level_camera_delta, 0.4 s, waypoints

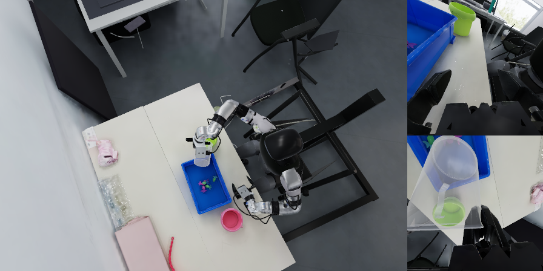R -43 1211 316, -23 96 -14, -96 -25 -11, 6. L 205 1345 155, -31 40 86, 84 -30 44, 83. Camera 1427, 0 95 30, 100 0 0

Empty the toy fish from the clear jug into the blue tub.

R481484625540503496494 L500500500
